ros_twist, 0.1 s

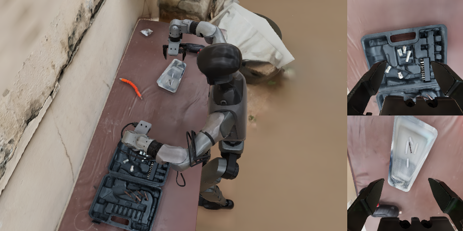R 256 -341 124, -2 17 -99, 100 5 -1, 81. L 291 177 108, -9 -32 -94, -97 23 1, 81. Camera 73 674 1119, 10 -55 -83, -98 -19 1

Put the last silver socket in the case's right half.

right_twist: {linear: {x: 0.000, y: 0.000, z: 0.000}, angular: {x: 0.00, y: 0.00, z: 0.00}}
right_gripper: {position: 0.082}
left_twist: {linear: {x: 0.003, y: 0.000, z: 0.004}, angular: {x: 0.00, y: 0.00, z: 0.00}}
left_gripper: {position: 0.082}
